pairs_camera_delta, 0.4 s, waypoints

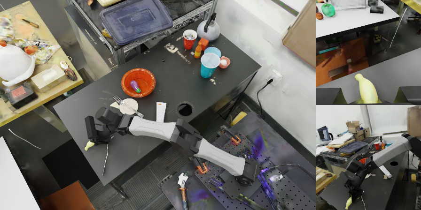R -287 170 1082, -80 46 39, -29 -86 43, 26. Camera 1071, 1 -46 -89

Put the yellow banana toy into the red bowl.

position x=+1 y=-49 z=-62 rotation rx=+2.3 ry=-4.6 rz=+5.1 grip=-6
